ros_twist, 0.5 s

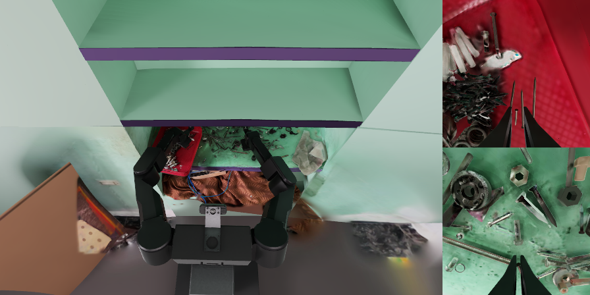R 618 -184 25, 15 6 -99, 25 -97 -2, 4. L 648 199 24, 21 -16 -96, -60 -80 0, 13. Camera -166 -35 1258, 54 1 -84, 1 -100 0

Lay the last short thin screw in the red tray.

right_twist: {linear: {x: -0.001, y: -0.002, z: 0.001}, angular: {x: 0.00, y: 0.00, z: 0.00}}
right_gripper: {position: 0.000}
left_twist: {linear: {x: 0.000, y: 0.000, z: 0.000}, angular: {x: 0.00, y: 0.00, z: 0.00}}
left_gripper: {position: 0.014}
